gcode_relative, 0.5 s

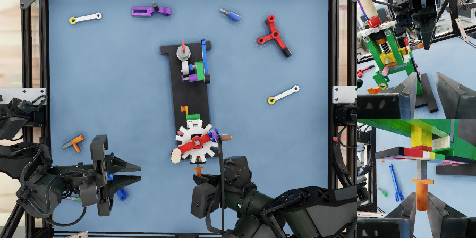R -151 -31 149, 19 71 -68, 6 -70 -71, 10. L -137 121 162, 3 -99 -14, -96 2 -28, 21. Camera 4 2 697, -2 3 -100, 0 -100 -3

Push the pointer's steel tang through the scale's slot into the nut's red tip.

T1 G91 G1 X6.6 Y1.4 Z0.1 A0.0 B0.0 C0.0 S0.0
T2 G91 G1 X0.0 Y0.0 Z0.0 A0.0 B0.0 C0.0 S21.4
